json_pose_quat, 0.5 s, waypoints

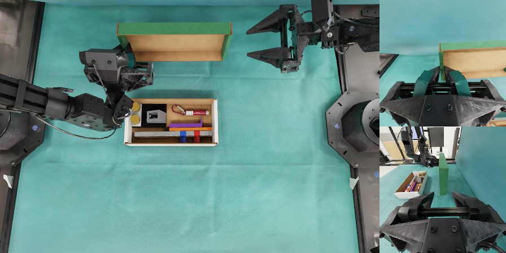R 190 -151 119, 2 97 -25, 100 -2 0, 54. L 183 155 99, 96 -5 -28, -4 -100 4, 8. Camera -130 9 684, 20 -2 -98, 1 -100 2
{"right": {"position": [0.190, -0.151, 0.119], "rotation": [0.429, -0.565, -0.554, -0.435], "gripper": 0.054}, "left": {"position": [0.183, 0.155, 0.099], "rotation": [0.028, 0.801, -0.007, 0.598], "gripper": 0.008}}

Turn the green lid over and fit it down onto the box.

{"right": {"position": [0.190, -0.152, 0.119], "rotation": [0.434, -0.561, -0.555, -0.435], "gripper": 0.055}, "left": {"position": [0.184, 0.160, 0.098], "rotation": [0.021, 0.795, -0.015, 0.606], "gripper": 0.000}}
